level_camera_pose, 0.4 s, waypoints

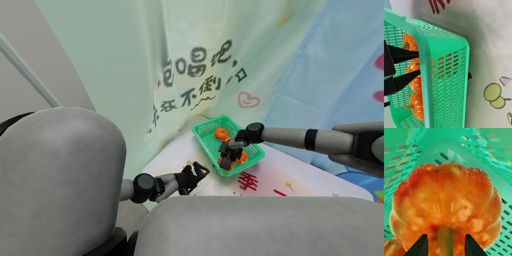R 186 614 366, -1 100 -1, -90 0 44, 25. L 40 538 235, 73 58 36, -52 81 -26, 89. Base. Camera 686, 1 72 69, 100 -1 0
R547654341499600499410500544025 L510635309573558536448581474089 B500500500

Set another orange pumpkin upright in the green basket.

R546653341500600499411500545029 L510635309573558536448581474090
